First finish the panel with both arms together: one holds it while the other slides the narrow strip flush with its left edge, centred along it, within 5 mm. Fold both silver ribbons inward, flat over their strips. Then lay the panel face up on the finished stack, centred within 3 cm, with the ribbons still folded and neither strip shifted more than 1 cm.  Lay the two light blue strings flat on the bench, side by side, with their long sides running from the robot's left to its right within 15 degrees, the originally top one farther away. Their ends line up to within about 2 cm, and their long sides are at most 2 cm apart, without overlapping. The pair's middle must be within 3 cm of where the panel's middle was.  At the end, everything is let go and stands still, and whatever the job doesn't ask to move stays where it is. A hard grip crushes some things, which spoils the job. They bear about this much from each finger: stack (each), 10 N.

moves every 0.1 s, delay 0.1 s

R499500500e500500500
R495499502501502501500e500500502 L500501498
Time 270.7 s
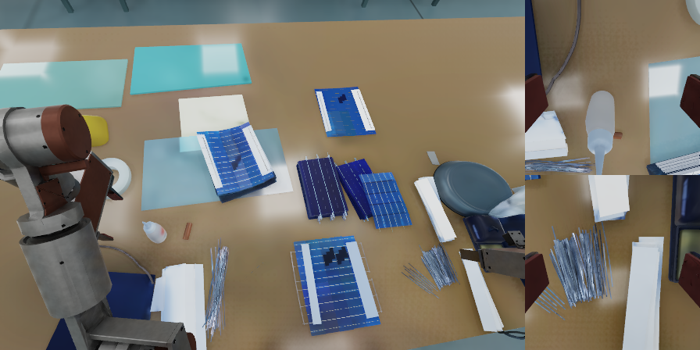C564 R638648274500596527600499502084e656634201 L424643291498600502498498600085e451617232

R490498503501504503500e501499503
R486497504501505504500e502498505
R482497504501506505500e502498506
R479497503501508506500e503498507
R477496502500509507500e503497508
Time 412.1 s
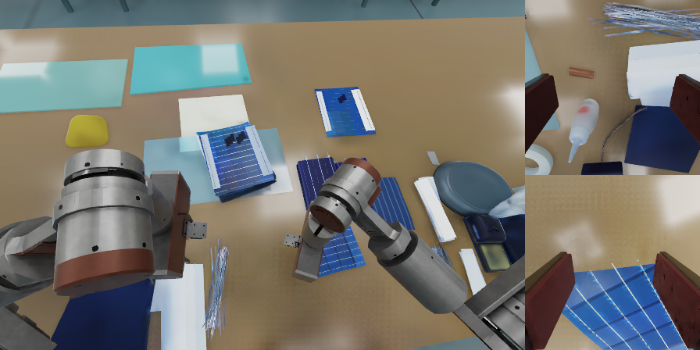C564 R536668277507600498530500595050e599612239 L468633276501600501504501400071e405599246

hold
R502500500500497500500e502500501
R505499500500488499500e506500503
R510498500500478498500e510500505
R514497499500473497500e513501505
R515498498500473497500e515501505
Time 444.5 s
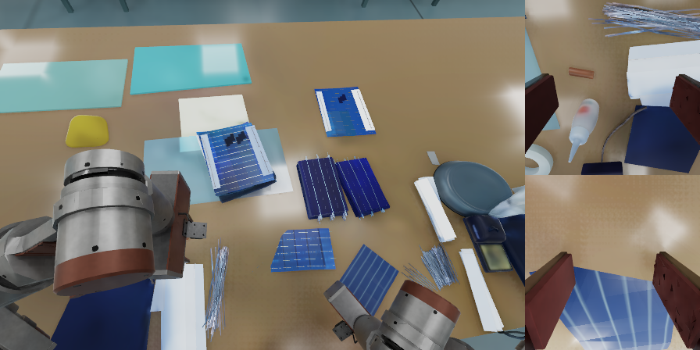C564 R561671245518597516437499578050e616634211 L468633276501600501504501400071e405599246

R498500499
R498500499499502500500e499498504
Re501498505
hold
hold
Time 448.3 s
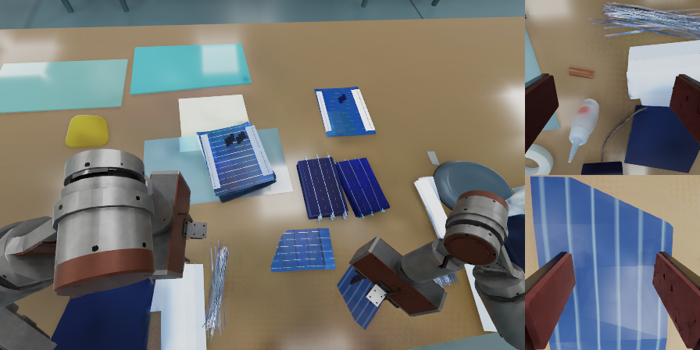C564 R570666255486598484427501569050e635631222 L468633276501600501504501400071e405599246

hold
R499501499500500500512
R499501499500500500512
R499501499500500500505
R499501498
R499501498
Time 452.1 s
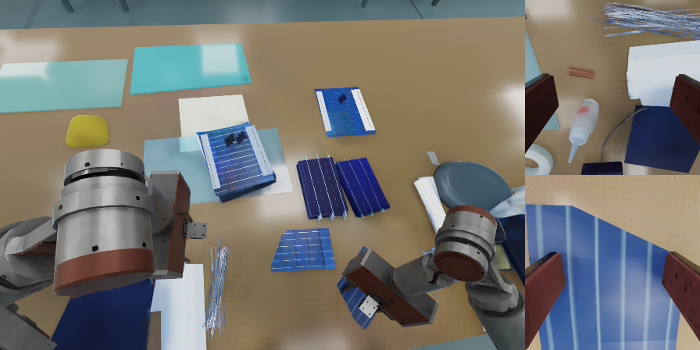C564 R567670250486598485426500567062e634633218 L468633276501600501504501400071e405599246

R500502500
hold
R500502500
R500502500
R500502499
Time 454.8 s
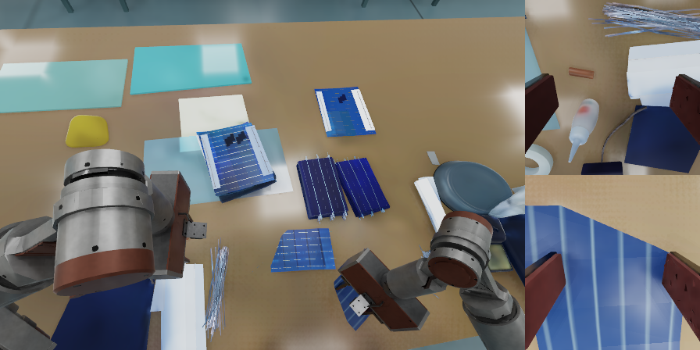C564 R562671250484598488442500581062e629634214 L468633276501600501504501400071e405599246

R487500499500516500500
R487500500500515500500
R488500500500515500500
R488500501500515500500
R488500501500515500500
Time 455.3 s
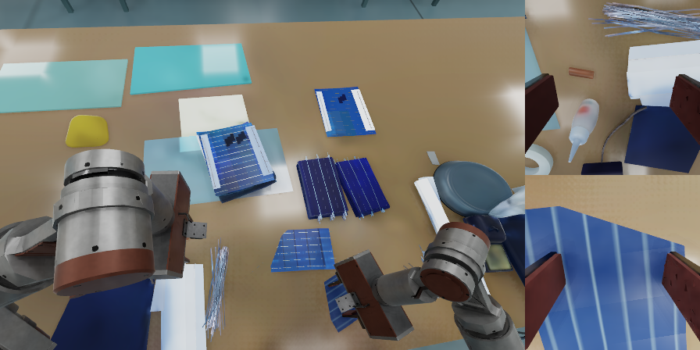C564 R555670250481598494468500595062e623636208 L468633276501600501504501400071e405599246

R488500501500516500500
R489500501500516500500
R489500502500515501500
R490500502500514500500
R494500501500509500500
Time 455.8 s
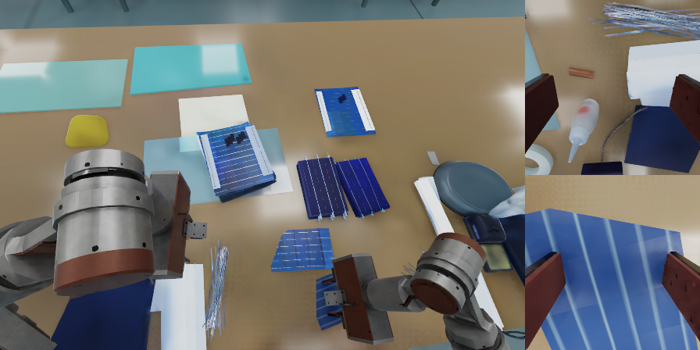C564 R550670251480598499494500600062e616636203 L468633276501600501504501400071e405599246

R494500502500508500500
R493501503500510500500
R494501502500509500500
R495500502500509500500e498500500
R495500502500509500500e499499502
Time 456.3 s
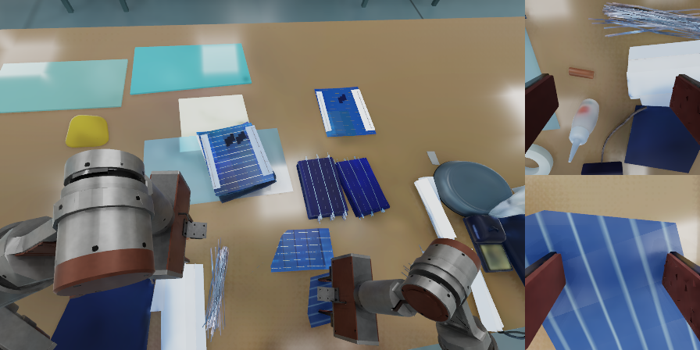C564 R546670252480598502511500599062e612636201 L468633276501600501504501400071e405599246

R495500503500508500500
R496500503500507500500
R496500502500506500500
R497500502500506500500
R497501502500506500500e502500504
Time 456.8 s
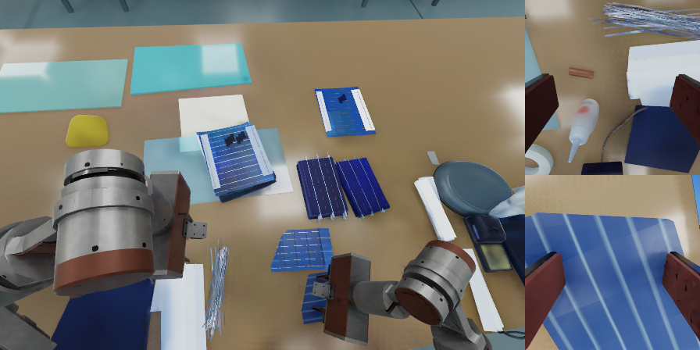C564 R544670253481598505526500597062e610636201 L468633276501600501504501400071e405599246

R497501502500505500500e504500505
R498500502500504500500
R498500502500504500500
hold
R499500501500503500500
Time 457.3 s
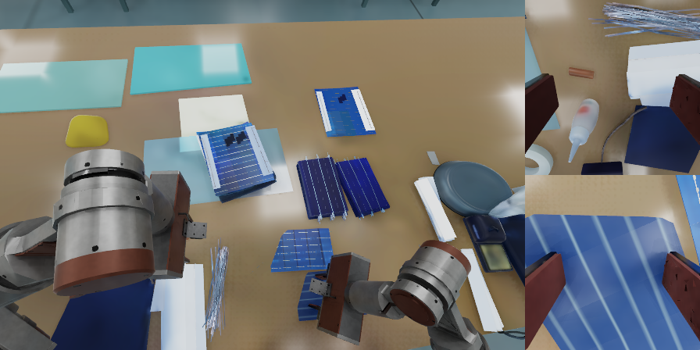C564 R543670254481598507533500594062e610636201 L468633276501600501504501400071e405599246

R499500501500504500500e504500505
R499501501500503500500e505500507
R499501502501503499500
R498500502500504500500
R498500502500503500500
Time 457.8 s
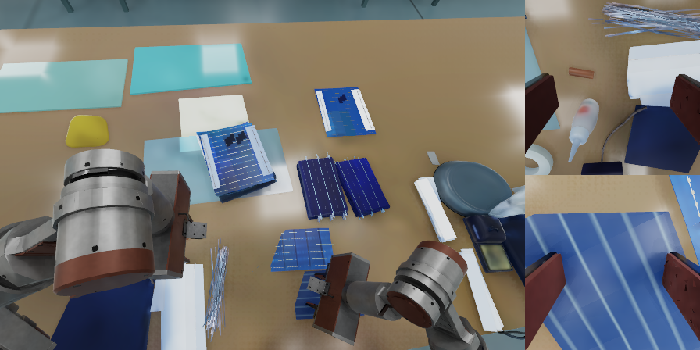C564 R541670255481598508539500592062e610635203 L468633276501600501504501400071e405599246

R499500502500503500500
R499500501500504500500e504499506
R498500501500504500500e505499507
hold
hold
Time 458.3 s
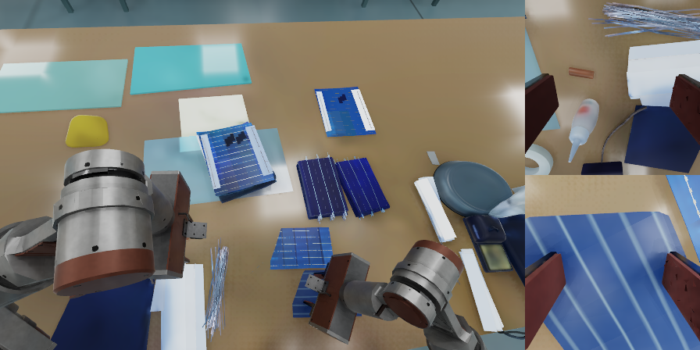C564 R541670255482598509545500590062e610635204 L468633276501600501504501400071e405599246

hold
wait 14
R502500498500504500500
R504500497500507500500
R503501497500504500500
R503501497500504500500
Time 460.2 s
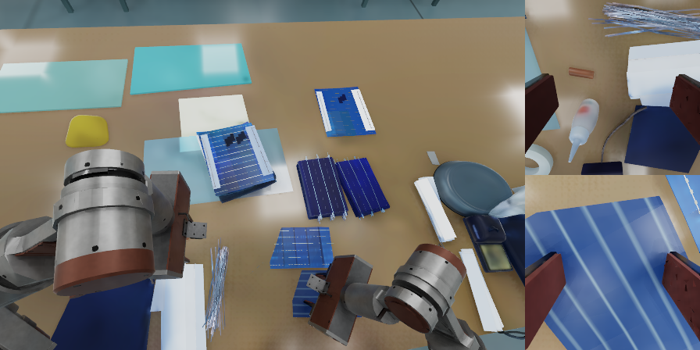C564 R541670255482598511550499587062e611635203 L468633276501600501504501400071e405599246

R504501497500506500500e505501500
R503501497500505500500e506501502
R503500498500504500500
R503500497500505500500
R503501497500504500500
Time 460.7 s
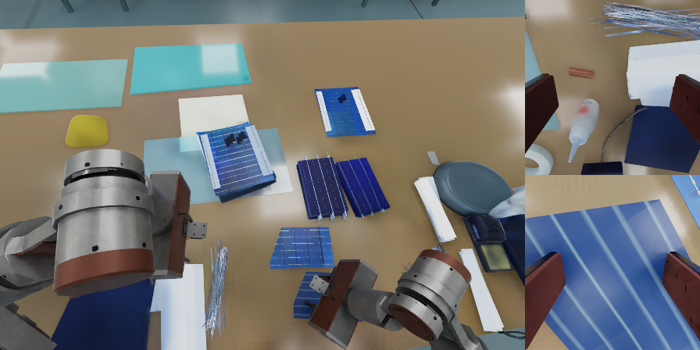C564 R543670254483598512557500582062e612636202 L468633276501600501504501400071e405599246

R503501498500503500500
R502500498500503500500
R502500498500503499500e505500504
R503501498500503499500e506500505
R503501499500503500500
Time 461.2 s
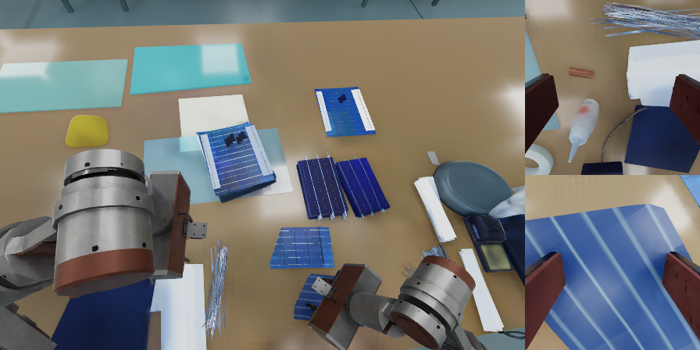C564 R544670253484598514563499578062e613637201 L468633276501600501504501400071e405599246

R502500498500503500500
R502501498
R502501498500502500500
R502500498500503500500
R502500498500503500500e504500502
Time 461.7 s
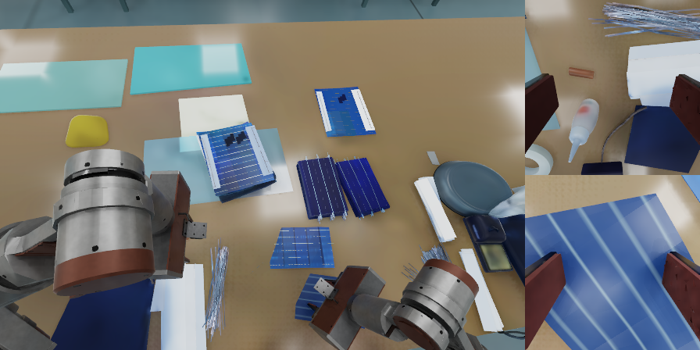C564 R545670252485598515566499575062e613637200 L468633276501600501504501400071e405599246

R502501499500503500500e504500504
R502501499500503500500
R502500499
hold
hold
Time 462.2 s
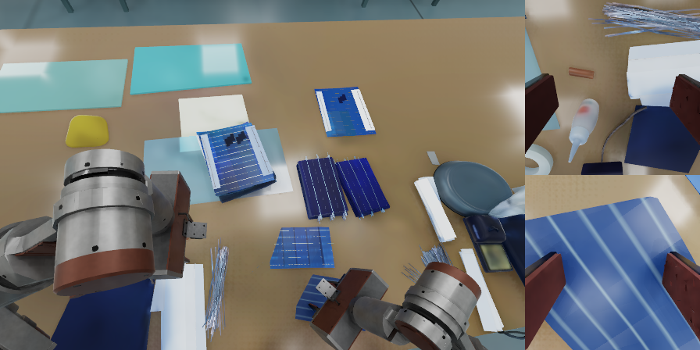C564 R546670252485598515569499572062e615637200 L468633276501600501504501400071e405599246

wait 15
R501500497500502500500
R502500495500504500500
R503501494500505500500
R503501493500505500500
R502500496
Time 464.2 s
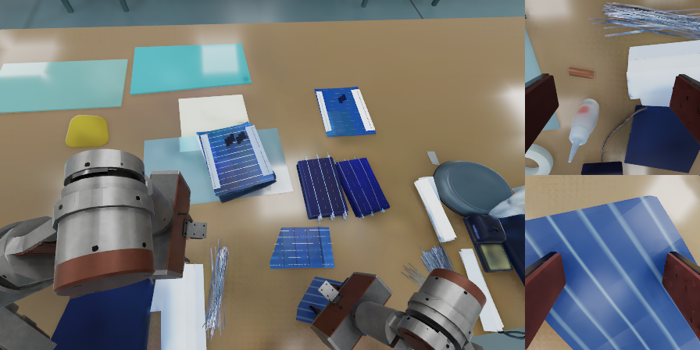C564 R547670250486598517574499567062e614638198 L468633276501600501504501400071e405599246

hold
R500494499
R500487500
R500483500e498496513
R499480500e497496515
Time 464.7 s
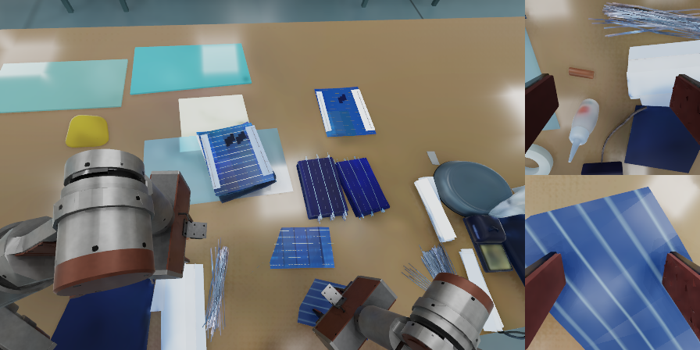C564 R548667249487598516575499566062e614637198 L468633276501600501504501400071e405599246

R500488501
R499497501
R499501501
R500502500
R500500500
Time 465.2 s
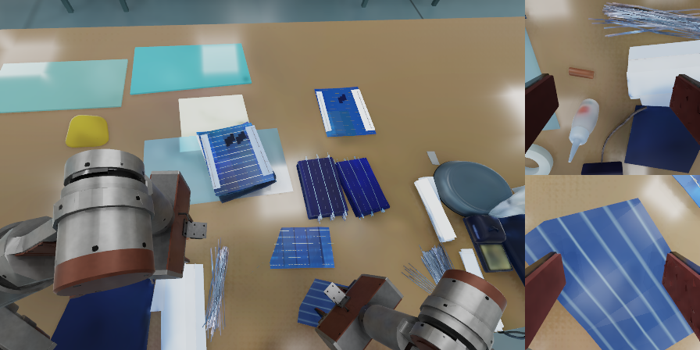C564 R548664249487598516575499567062e613636202 L468633276501600501504501400071e405599246

R500500500
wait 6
R496500505500496500500e499498507
R487501517499485499500e497492523
R479500529499475498500e494485540
R476497535500471498500e494480547
R479495533500474499500e494479543
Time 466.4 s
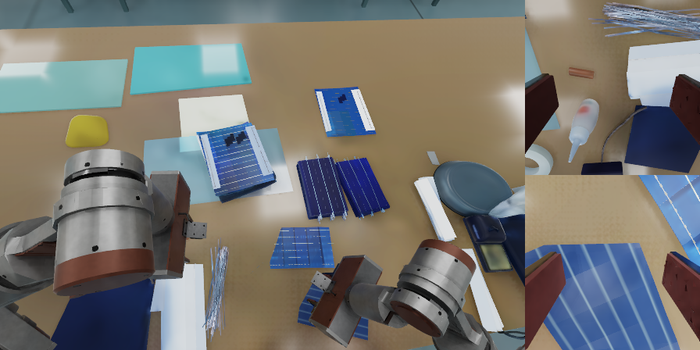C564 R542665257486598511554499584062e612633211 L468633276501600501504501400071e405599246

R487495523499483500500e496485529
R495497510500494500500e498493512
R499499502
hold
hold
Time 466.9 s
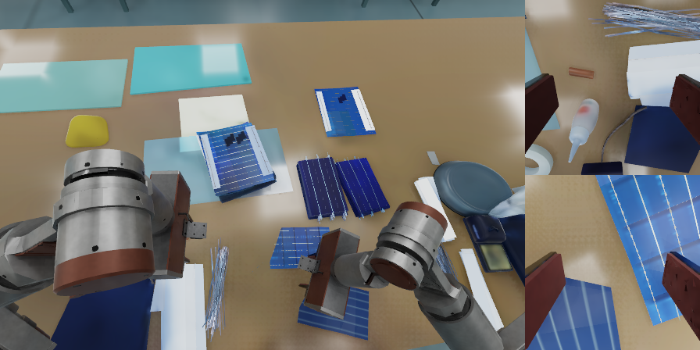C564 R537663265484598507536499593062e610627223 L468633276501600501504501400071e405599246

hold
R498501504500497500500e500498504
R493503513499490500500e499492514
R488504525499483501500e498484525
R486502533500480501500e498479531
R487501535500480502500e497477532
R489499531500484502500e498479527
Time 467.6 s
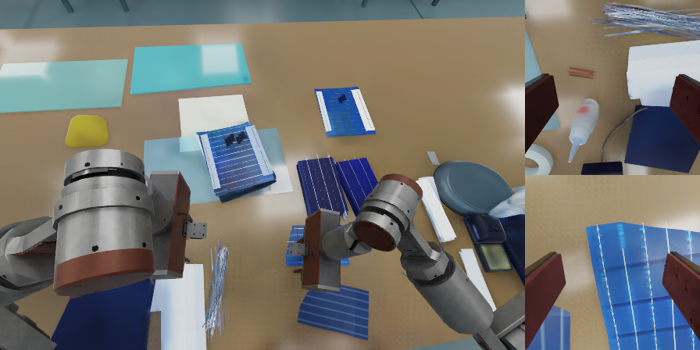C564 R531665277481598501506501600062e609621233 L468633276501600501504501400071e405599246

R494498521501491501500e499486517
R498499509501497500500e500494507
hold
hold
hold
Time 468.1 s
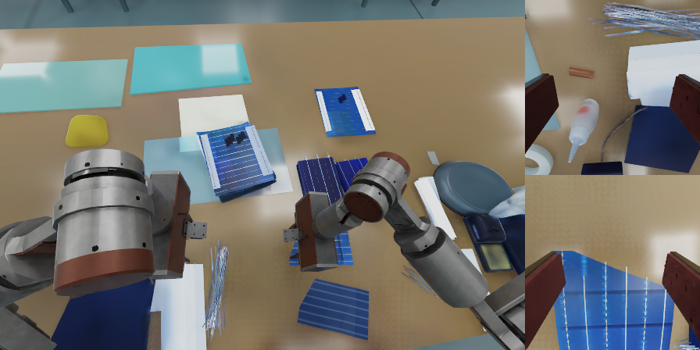C564 R529665282480598500498500600062e608616238 L468633276501600501504501400071e405599246

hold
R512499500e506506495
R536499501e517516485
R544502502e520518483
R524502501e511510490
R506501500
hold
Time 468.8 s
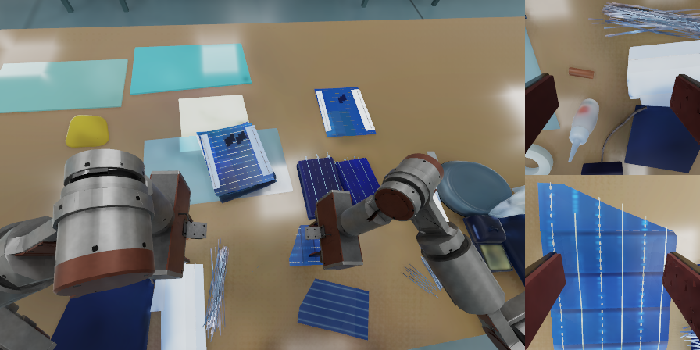C564 R542665283481598500499500600062e614621234 L468633276501600501504501400071e405599246

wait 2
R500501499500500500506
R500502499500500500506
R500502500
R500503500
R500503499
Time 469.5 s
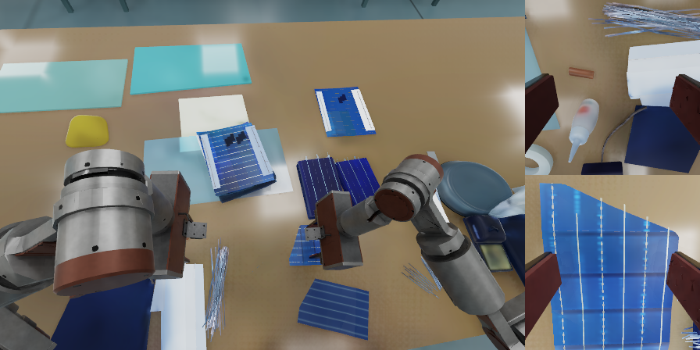C564 R541665283480598500498500600068e614621234 L468633276501600501504501400071e405599246

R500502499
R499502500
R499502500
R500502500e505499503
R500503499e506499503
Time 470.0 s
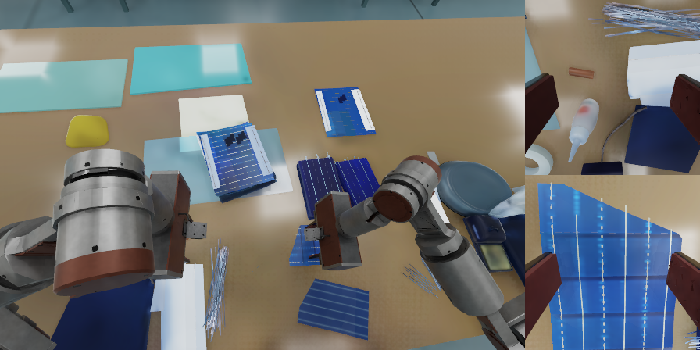C564 R541667282480598499498500600068e614621234 L468633276501600501504501400071e405599246

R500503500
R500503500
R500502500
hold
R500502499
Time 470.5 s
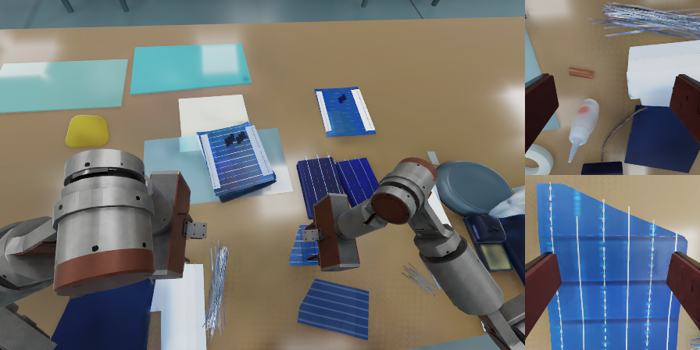C564 R541668282480598500498500600068e615621234 L468633276501600501504501400071e405599246

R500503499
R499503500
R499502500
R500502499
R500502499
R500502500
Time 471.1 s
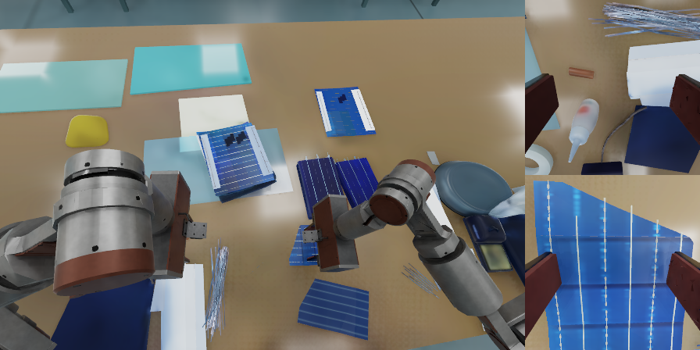C564 R541669282480598500498500600068e615622234 L468633276501600501504501400071e405599246

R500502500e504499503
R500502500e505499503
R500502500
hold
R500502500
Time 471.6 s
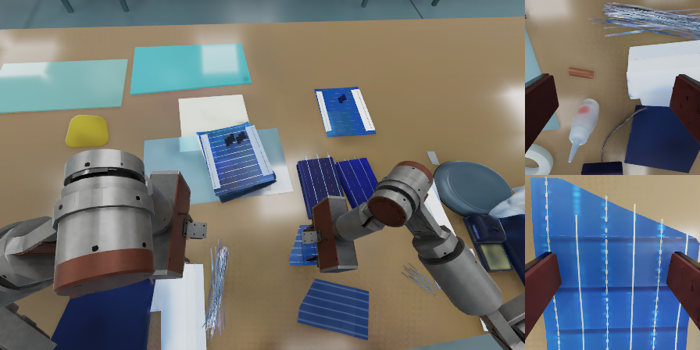C564 R541670282480598500498500600068e616621234 L468633276501600501504501400071e405599246

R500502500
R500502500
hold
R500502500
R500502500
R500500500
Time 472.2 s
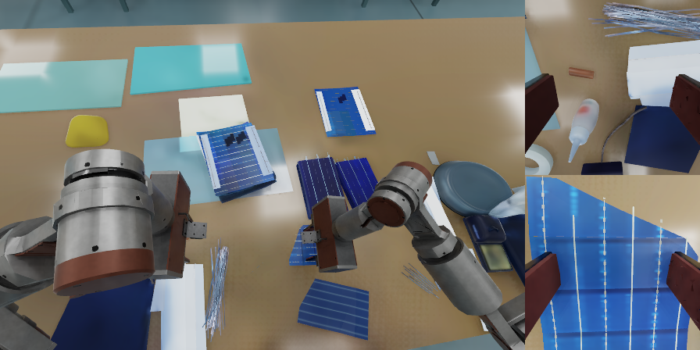C564 R540670282480598500498500600068e616622234 L468633276501600501504501400071e405599246

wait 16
R504501499500504500500
R508501498500508500500
R508501498500507500500
R507501498500506500500
R507501498500506500500
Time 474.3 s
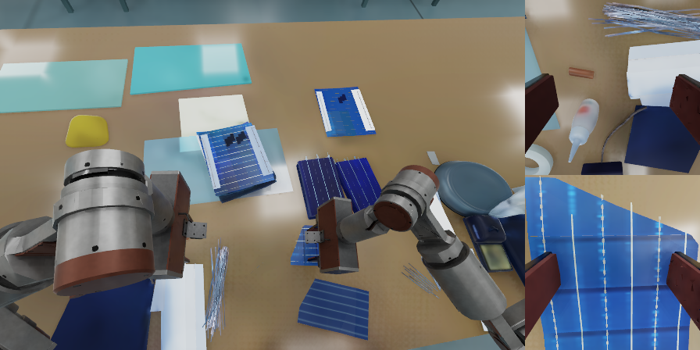C564 R543670282479598502507499600068e618623232 L468633276501600501504501400071e405599246

R507501498500506500500
R506501498500505500500
R506501498500504500500
R505500498500504500500
R505500498500504499500
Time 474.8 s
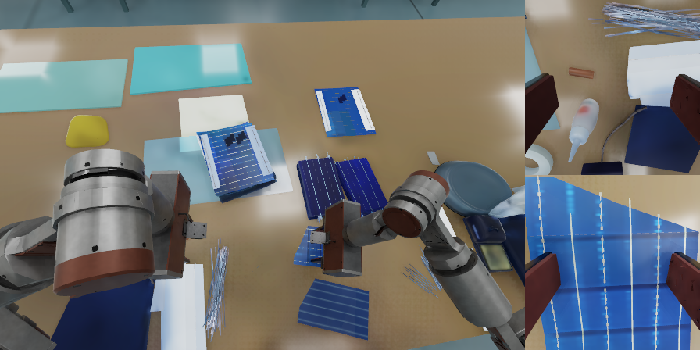C564 R545670281479598504516499599068e620625230 L468633276501600501504501400071e405599246

R504501498500503499500
R504501499500503500500
R503501499
R503501499499502500500
R503501499
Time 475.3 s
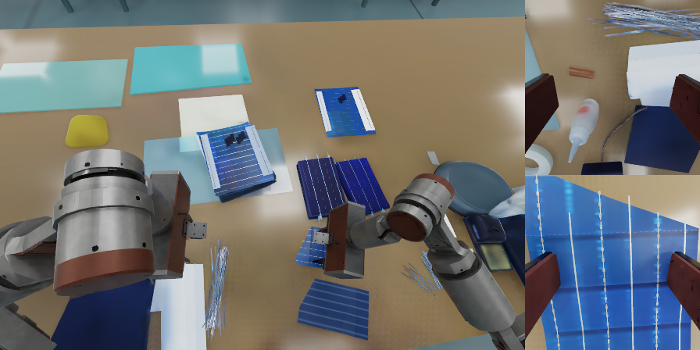C564 R547670281480598505522500598068e621626228 L468633276501600501504501400071e405599246

R503501499500502500500
R503501499500503500500
R503501498
R503501498500502500500
R503501499
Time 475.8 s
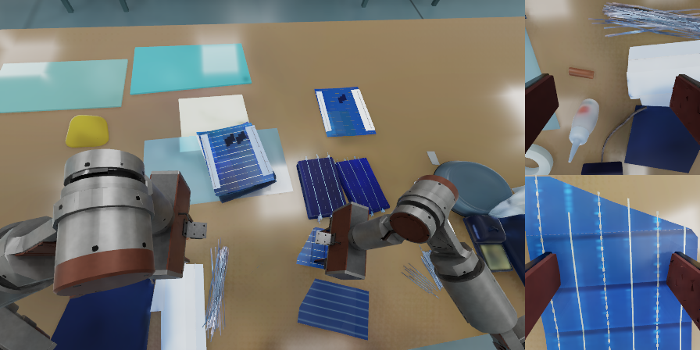C564 R548670280480598506525500597068e621627227 L468633276501600501504501400071e405599246

R503501499500502499500
R503500499500503499500
R503500498
R503501498500502500500
R502501499
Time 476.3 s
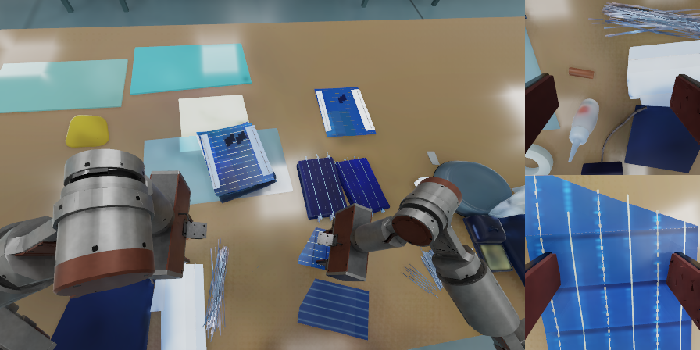C564 R550670280480598507529499596068e622627226 L468633276501600501504501400071e405599246

hold
hold
hold
hold
R500500500
hold
R500499500
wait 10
R503501497
R505500494500499500500
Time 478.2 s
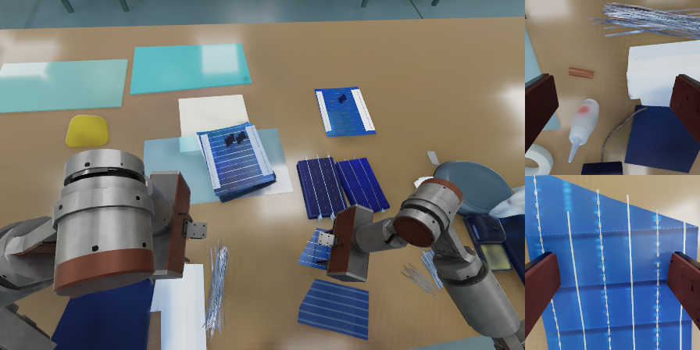C564 R550670279481598507529499596068e622628226 L468633276501600501504501400071e405599246

R506501493
R506501493
R507500493500499500500
R507500493
R504501496
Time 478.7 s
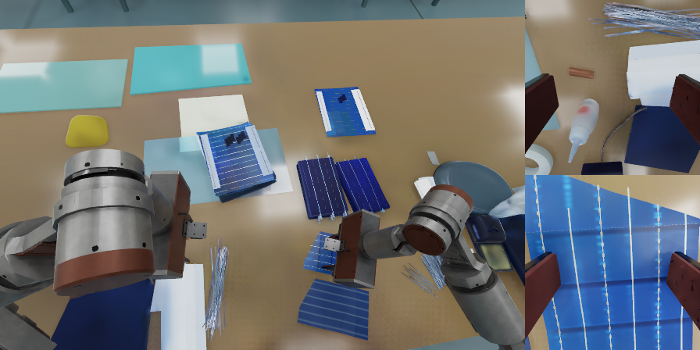C564 R554670276481598507528499596068e625629224 L468633276501600501504501400071e405599246

hold
R500494499
R499487499
R499477500
R499471500
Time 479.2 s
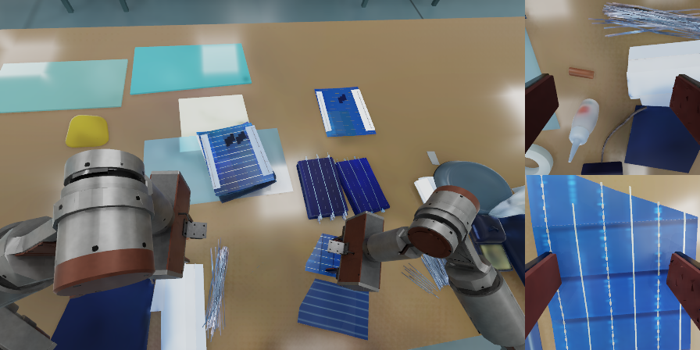C564 R555668275482598506528499596068e625629225 L468633276501600501504501400071e405599246

R499469501
R499469501
R499481501
R499495500
R500501500
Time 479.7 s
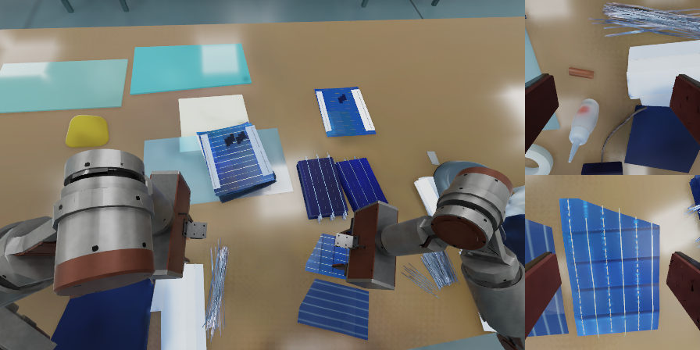C564 R555655276482598507528499596068e623625230 L468633276501600501504501400071e405599246

hold
hold
hold
hold
hold
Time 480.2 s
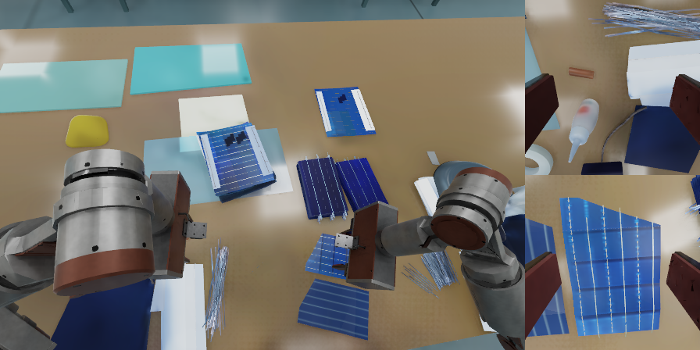C564 R555655275482598506528499596068e623625230 L468633276501600501504501400071e405599246

hold
hold
hold
hold
hold
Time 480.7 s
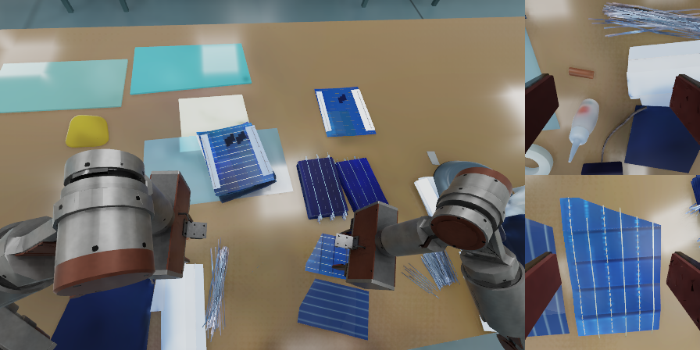C564 R555655275482598506528499596068e623625230 L468633276501600501504501400071e405599246

hold
hold
hold
hold
hold
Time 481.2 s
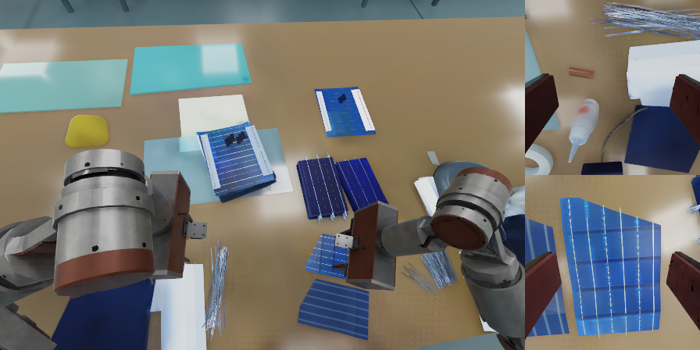C564 R555655275482598506528499596068e623625230 L468633276501600501504501400071e405599246

done
